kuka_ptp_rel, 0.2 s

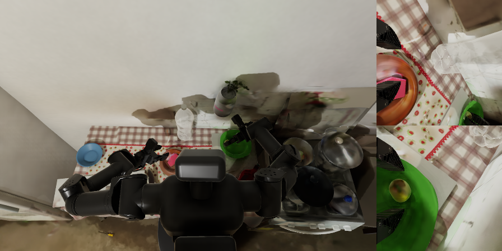R joints -41 -38 52 -68 -38 54 34, 464 -231 37, 10 44 -89, 57 -76 -31, 65. L joints -7 67 -45 -115 46 20 -1, 382 187 119, 51 -51 -69, -71 -70 0, 55. Camera -155 39 1399, 49 -1 -87, -2 -100 -1

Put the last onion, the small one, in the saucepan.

R: PTP_REL {A1 -0.11, A2 1.05, A3 0.28, A4 1.52, A5 0.48, A6 -0.78, A7 0.11}
R: GRIP(65.5)
L: GRIP(55.0)
